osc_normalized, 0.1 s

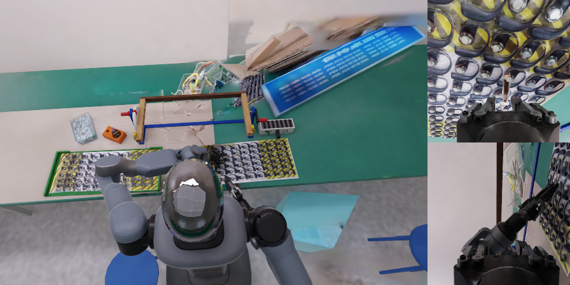R 252 -115 178, 88 47 -3, -3 0 -100, 43. L 439 -143 24, 27 -66 -71, 93 38 0, 27. Camera -116 -39 1245, 47 -3 -88, -6 -100 0

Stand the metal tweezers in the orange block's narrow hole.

[0.000, 0.000, 0.000, 0.000, 0.000, 0.000, 0.15, -0.002, -0.003, -0.004, 0.000, 0.000, 0.000, 0.48]
